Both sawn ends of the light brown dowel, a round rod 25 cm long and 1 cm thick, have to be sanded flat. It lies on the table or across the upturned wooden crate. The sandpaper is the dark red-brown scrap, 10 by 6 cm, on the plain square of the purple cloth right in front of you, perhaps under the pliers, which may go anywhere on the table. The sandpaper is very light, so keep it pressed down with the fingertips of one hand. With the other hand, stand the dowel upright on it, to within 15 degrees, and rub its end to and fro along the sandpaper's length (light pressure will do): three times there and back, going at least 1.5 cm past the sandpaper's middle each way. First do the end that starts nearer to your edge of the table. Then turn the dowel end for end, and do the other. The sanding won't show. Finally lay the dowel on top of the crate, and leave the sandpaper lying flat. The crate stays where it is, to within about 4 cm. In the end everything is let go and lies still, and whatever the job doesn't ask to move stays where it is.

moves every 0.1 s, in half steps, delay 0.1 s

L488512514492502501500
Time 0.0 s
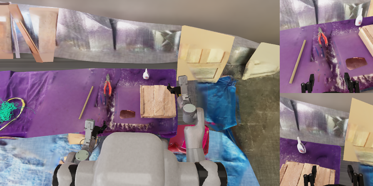C571 R551780358488555583599498515070e564746225 L438788304511558581599502485070e413719183

L474524528483504504500
L454530554477504507491
L444538567471506508492
L433540581466508509488
L431542587464508511492
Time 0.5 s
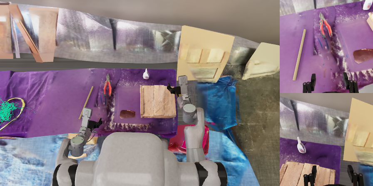C571 R551780358488555583599498515070e564746225 L430799312512576564598501480062e407728196

L428540592466506511488
L432542589464508509492
L431546587462508509489
L426544588464508511492
L436542578468506509491
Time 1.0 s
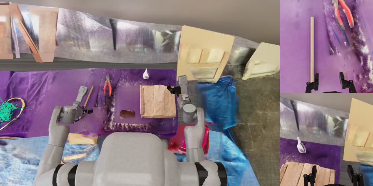C571 R551780358488555583599498515070e564746225 L412814332509595529596499472044e395736235

L442540566472504510494
L466538539485502506500
L485534520e500488542
L502524502e498494516
L496508497
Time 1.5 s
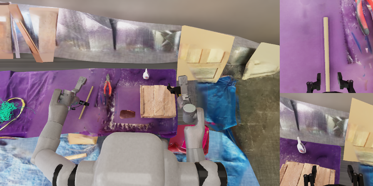C571 R551780358488555583599498515070e564746225 L405823340506598516595499470039e393732256

L495498503
hold
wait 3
L499518504
L501536508
L505548509
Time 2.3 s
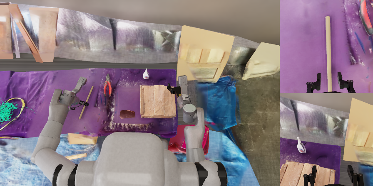C571 R551780358488555583599498515070e564746225 L404826341505598517596500470039e394732258

L507548509
L505540507
L508532503
L506516501498502500462
L504506501498502500462
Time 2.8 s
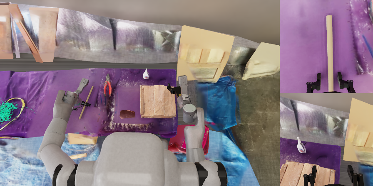C571 R551780358488555583599498515070e564746225 L404835343505598517595500470027e398734262

L504502501500500500474
L504500501500500500491
L506500499500500500491
L506502499500500498491
L506482499e484490498
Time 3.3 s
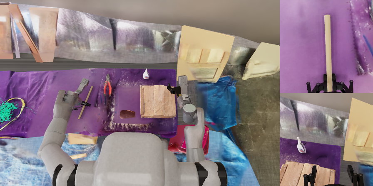C571 R551780358488555583599498515070e564746225 L404835343505598517595501470011e397733262

L504462499e475484492
L496438499
L500428500
L500422502
L500420502
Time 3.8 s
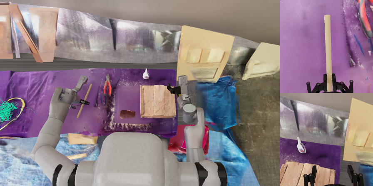C571 R551780358488555583599498515070e564746225 L405820343505599516595500470011e391729260

L500428502
L500438502
L498464502
L492486503
hold
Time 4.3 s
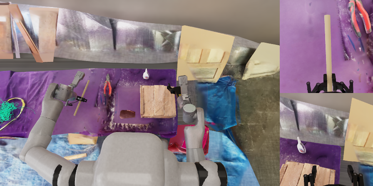C571 R551780358488555583599498515070e564746225 L404808343505598517595500470011e386723259

hold
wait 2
L527500496500510500491
L552500493500520500491
L586500490500534500491
L604500491500544498491e501482533
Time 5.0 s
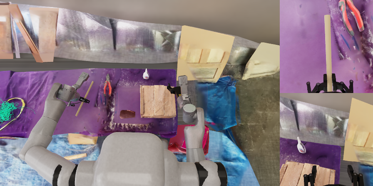C571 R551780358488555583599498515070e564746225 L413809342507599515591500458011e386722261

L623500490500550498491e506480543
L619498489502550500491
L623496492502550498491
L627498490500550498491
L627498490502550498491
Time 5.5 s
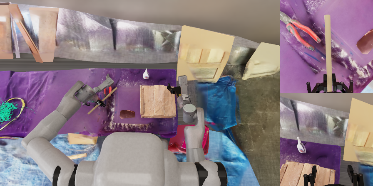C571 R551780358488555583599498515070e564746225 L443809338514598511564499423011e391719272

L629498491502550498491
L627498488500550498491
L627496490500550498491
L623498492502550498491
L625498490502552498491
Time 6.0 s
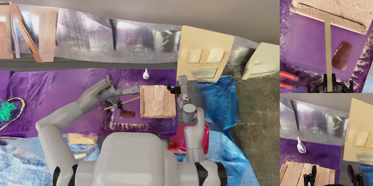C571 R551780358488555583599498515070e564746225 L475809335519598504525499403011e405718287

L623500490502550500491
L625498490502550500491
L623500490502550498491
L621500491502548498491
L578526495502530500491
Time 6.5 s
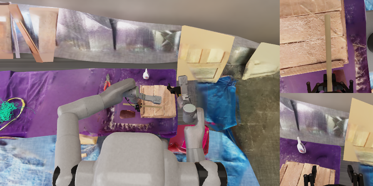C571 R551780358488555583599498515070e564746225 L505809332521598496481500402011e425716298

L541548498502516500491
L508554497
L503544494
L503524496498500502529
L501510496498500502529
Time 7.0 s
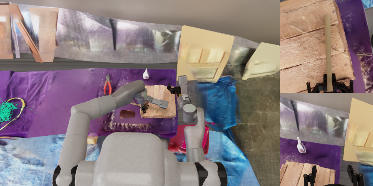C571 R551780358488555583599498515070e564746225 L510818332520598495474500403012e436718299

L504500499500500500523
L502500498500500500507
L502476498
L500452498
L481450507512500514500
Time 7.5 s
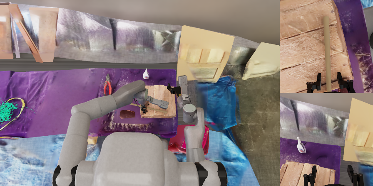C571 R551780358488555583599498515070e564746225 L510815331519598494474499403038e437717299

L458460514522498530500
L444482512530498543500
L435496515535496552500
L451502505528498543500
L465502505522500531500e537502497
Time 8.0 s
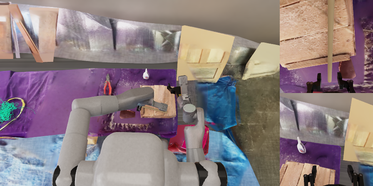C571 R551780358488555583599498515070e564746225 L495810335483597519476514404038e439712302

L481502505512500516500
L499504496
hold
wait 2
L498516500
L493532503
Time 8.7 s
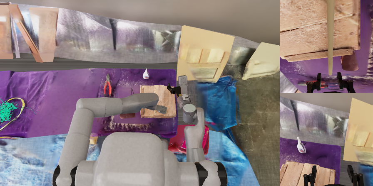C571 R551780358488555583599498515070e564746225 L492811336476594524475518405038e442713302

L493542503
L493542503
L498534502
L500526500
L502514500500500500462
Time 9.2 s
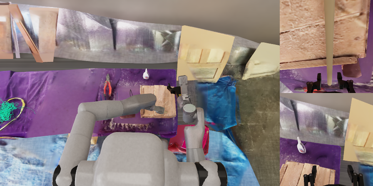C571 R551780358488555583599498515070e564746225 L490820337476594524475518405038e444717299

L502504498500500500462
L504500501500500500474
L504500501500500500491
L504500501500500500491
L502500498500500500491
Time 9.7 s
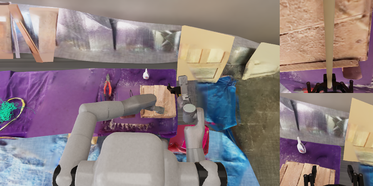C571 R551780358488555583599498515070e564746225 L490821337475594524476518405010e444718299

L502484498e490502499
L502468498e485492506
L504458499
L501452504
L499468504
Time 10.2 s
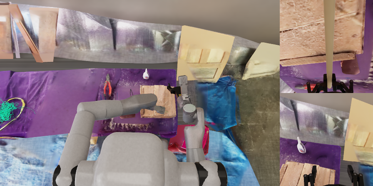C571 R551780358488555583599498515070e564746224 L491813337475594523476517405010e441716300

L500488502
L498500500
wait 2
R482510483490504513488 L482494499495492481491
R464520468478508525488 L466488499489484462491
R446524456470512536475 L443482502487476448491
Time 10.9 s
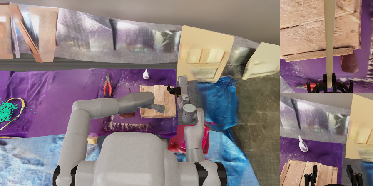C571 R549781356486559580599505514064e561746224 L490811336483596521480517404011e434715299

R439526451468514542482e452502495 L440478497484474441491
R435528448467514546473e452500495 L436480497485470437491
R439530447466512541482 L437482499489468438491
R427536445459518545473 L445492492497468439491
R415538443455524546482 L453500489505466440491
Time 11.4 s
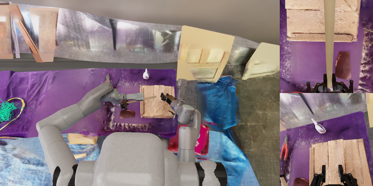C571 R532791340468575558589545491022e548746224 L476805337539591514514509401011e397720278

R402542449449528541484 L465512479510464445491
R399552445440526536492 L469518475514462447491
R383562444429530530491 L483526465518460448491
R373570445420534525500 L485534465521458453491e497536398
R362570445414534520500e507506590 L492538460523460455491e519548410
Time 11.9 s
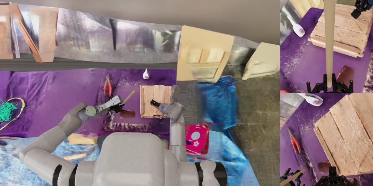C571 R513801331459584536569554452000e541746230 L472806334566562543547510412011e386725255

R369562454421528515500e505502602 L497538463523458453491
R414562479441522501500 L501550464518466462491
R443568492454520493500 L505562466513474470491
R460564498466514487500e501484589 L507560481506486485491
R477562505474508482500e505478590 L508558489
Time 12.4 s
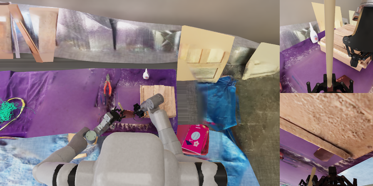C571 R487820321459591492547514413000e540745252 L472818327565528571573504432011e397738240

R495554509483506481500 L506528499
R499548508486504484500 L506508503
R495524505491502491500 L504498503
R501504508
R499496506
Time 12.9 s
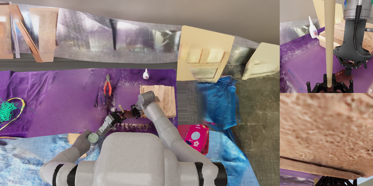C571 R486830322468593484545500411000e540740266 L472822327564528571573504432011e401741241

hold
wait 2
R501512496 L502506502492502501491
R503524492 L499514504484502502491
R505522491 L495514505484502502491
R505514493e523500509 L493514503488502502491
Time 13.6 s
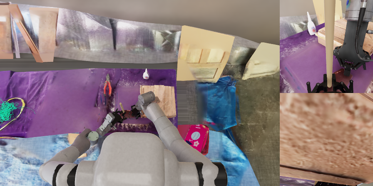C571 R486833321468593483545500411000e541740267 L473824327565535567572498431011e401741241

R505510495e529500512 L494510501494500501491
R518512501 L494508499
R512510502 L495508495
R506508499 L497508495
R504504499e523498509 L499508496
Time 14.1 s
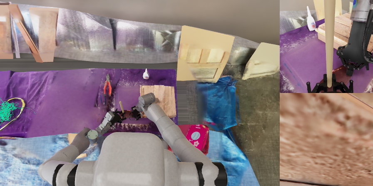C571 R487834320468593483545500411000e544740268 L472826327565536566572497431011e401741242

R504504499e526496514 L499510494
R514504504 L499506496
R513504506 L498504498
R512504504 L498504498
R510504503 L499504496
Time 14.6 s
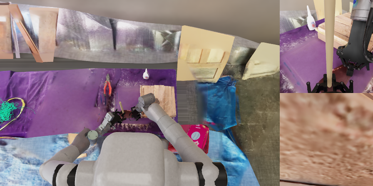C571 R486834320467593483545500411000e546740270 L472827327565536566572497431011e401741242

R508504503 L499504496
R508504503 L498504498
R508504501 L498504498
R508504501 L498504498
R508502501 L498504498
R508502501 L499504496
R506504501 L498504498
R504504499 L498504498
R504504499 L498504498
R504502499 L498504498
R504502499 L498504498
R504502499 L498502498
R504504499
R504504499
R502502498
R502502498
R502502498
R502504498 L499504496
R502504498 L499506496
L499506496
L499508496
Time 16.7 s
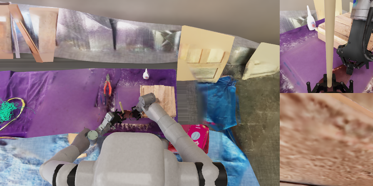C571 R487834320468593484545500411000e547739270 L472827326565536567572497431011e401741242

L499508496
L499508496
L499506496
L499506496
L499506496
L499506496
L499506496
L499506496
L499506496
L499506496
L499506496
L499506496
L499506496
R502502498 L500504500
R505504497 L501502504
R505504497 L510502499
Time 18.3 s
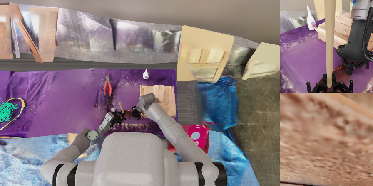C571 R487834320468593484545500411000e547739270 L472827327565536567572497431011e402741242

R502504498 L519502497
R502504498e513498508 L527502494
R504504499e515496508 L534502489
R504504499 L537502485
R504504499 L535504483
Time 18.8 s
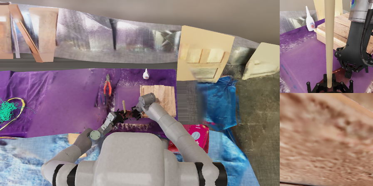C571 R487835320468593484545500411000e548739271 L476827327564536567573497432010e403742242

R504504499 L535504485
R504504499 L535504485
R504504499 L537504483
R504504499 L535504483
R504504499 L529504484
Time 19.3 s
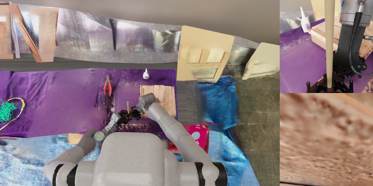C571 R487835320468593484545500411000e548739271 L482827325564536567573497432010e405743242

R505504497 L522504485
R504504499 L497504493
R504504499 L478504499
R504504499 L459504506
R504504499 L445504514
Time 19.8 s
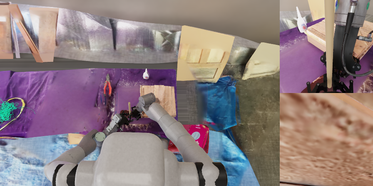C571 R487835320468593484545500411000e548739271 L482827324567536565571495430011e404743242

R504504499 L438504521
R505504497 L438504523
R505502497 L449504519
R504504499 L461504515
R504504499 L487502508
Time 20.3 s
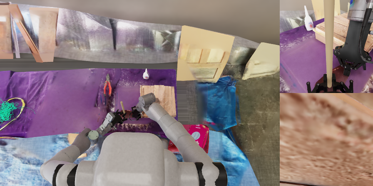C571 R487834320468593484545500411000e548739271 L473827326567536565571495430010e402741242

R505504497 L502502502
R505504497 L514502500
R504504499 L523502495
R504504499 L531502492
R505504497 L536502487
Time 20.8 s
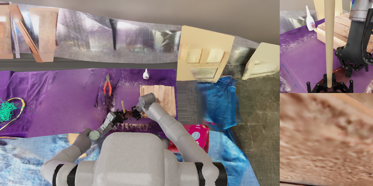C571 R487835320468593484545500411000e548739271 L475827327564536567573497432010e403742242

R505504497 L539504483
R504504499 L539504483e518510488
R504504499 L539502483
R505504497 L535502485
R505504497 L526504488
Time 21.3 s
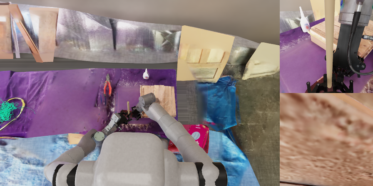C571 R487835320468593484545500411000e548739271 L482827325565536567573497431010e405743241

R504504499 L522502489
R504504499 L499502494
R505504497 L478504499
R505504497 L458504508
R505504497 L445504516
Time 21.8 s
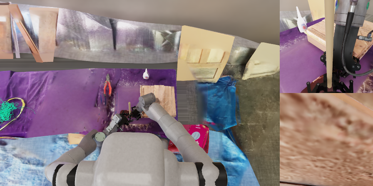C571 R487835320468593484545500411000e548739271 L482827324566536566571496430010e405743240

R504504499 L438504521
R504504499 L438502521
R505504497 L451502517
R505504497 L463504515
R505504497 L489502508
